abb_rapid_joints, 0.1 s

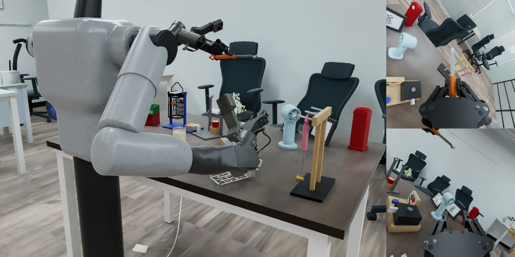R joints -50 20 29 -114 3 -41 8, 324 -368 192, 95 19 24, 3 -83 56, 32. L joints -76 16 58 -73 -123 51 10, 498 -168 366, 10 -94 -33, -62 -32 72, 14. Camera -606 -781 417, 79 56 -26, 58 -81 0
T_ROB_R: MoveAbsJ [-50.3,20.0,28.8,-114.1,3.5,-41.1,8.2], vmax, fine, tool0;
T_ROB_R: g_MoveTo 31.5;
T_ROB_L: MoveAbsJ [-76.1,15.5,58.3,-72.7,-123.4,51.3,10.3], vmax, fine, tool0;
T_ROB_L: g_MoveTo 13.8;

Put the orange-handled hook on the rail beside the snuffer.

T_ROB_R: MoveAbsJ [-45.3,19.1,27.5,-115.1,-3.8,-40.1,6.4], vmax, fine, tool0;
T_ROB_R: g_MoveTo 31.7;
T_ROB_L: g_MoveTo 0.0;
